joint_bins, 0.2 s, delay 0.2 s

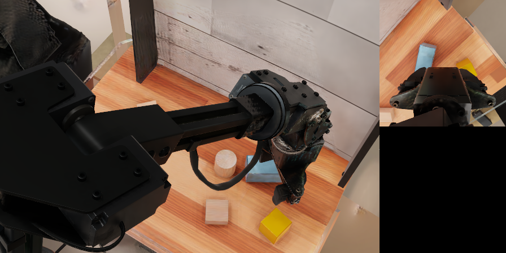R joints -19 18 19 2 52 24, 305 -117 71, 1 0 -100, -71 -70 -1, 52. Camera 29 -154 631, 43 25 -86, 50 -86 0

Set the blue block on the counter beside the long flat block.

132 133 123 129 128 146 236
